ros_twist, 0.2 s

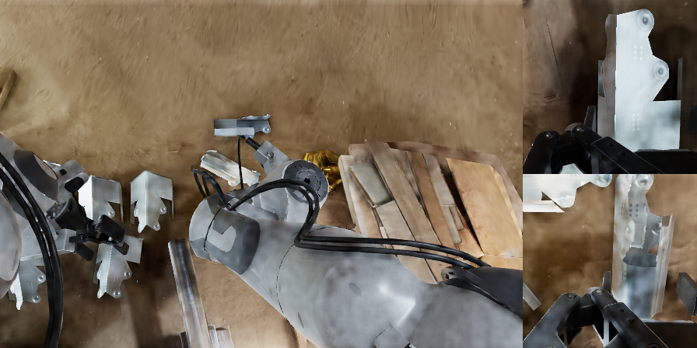R 411 107 31, 10 28 -95, -41 -86 -30, 63. L 303 374 37, -20 -45 -87, -15 89 -43, 88. Camera 86 30 975, 43 7 -90, 15 -99 0

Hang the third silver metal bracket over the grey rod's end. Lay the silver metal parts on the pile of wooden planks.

right_twist: {linear: {x: 0.002, y: 0.010, z: -0.026}, angular: {x: 0.00, y: 0.00, z: 0.02}}
right_gripper: {position: 0.064}
left_twist: {linear: {x: -0.006, y: -0.013, z: -0.025}, angular: {x: 0.00, y: 0.00, z: 0.00}}
left_gripper: {position: 0.088}
